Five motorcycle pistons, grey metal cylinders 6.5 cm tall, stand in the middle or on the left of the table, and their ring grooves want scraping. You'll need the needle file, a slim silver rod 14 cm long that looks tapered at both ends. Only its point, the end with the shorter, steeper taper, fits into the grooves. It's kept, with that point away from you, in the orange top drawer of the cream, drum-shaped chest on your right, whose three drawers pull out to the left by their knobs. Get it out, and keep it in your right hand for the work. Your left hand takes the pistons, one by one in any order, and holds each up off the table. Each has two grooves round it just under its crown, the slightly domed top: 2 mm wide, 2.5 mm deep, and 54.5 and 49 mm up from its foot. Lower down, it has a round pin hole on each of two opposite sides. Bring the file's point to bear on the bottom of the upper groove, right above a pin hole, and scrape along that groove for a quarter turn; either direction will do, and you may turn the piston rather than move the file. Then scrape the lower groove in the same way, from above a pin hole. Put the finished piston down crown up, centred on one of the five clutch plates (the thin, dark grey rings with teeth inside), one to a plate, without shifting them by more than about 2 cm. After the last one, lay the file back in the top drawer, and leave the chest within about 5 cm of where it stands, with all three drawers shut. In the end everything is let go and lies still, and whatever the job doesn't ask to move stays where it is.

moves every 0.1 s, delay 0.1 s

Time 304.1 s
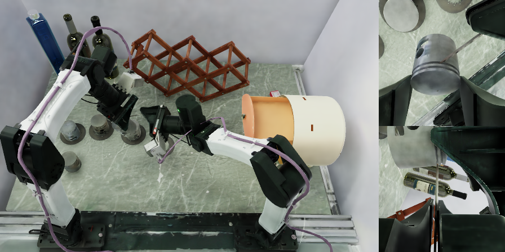C558 R466682373407528522470405494002 L451688368538592508575474439058

L497502509490471500490
L497502508492478500490
L497502509495486501490
L496503509497490502490
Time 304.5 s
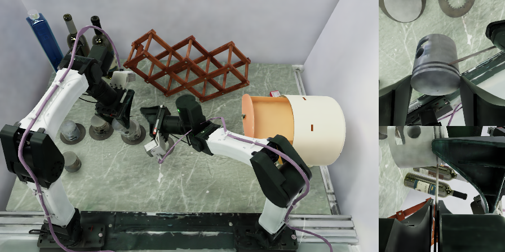C558 R466682373406528522471405494002 L451688368538592508587467463058

R500502500 L496503510499494502490
R500502500 L496503510500495502490
L496503510500496502490
R501502500 L496503510500496502490
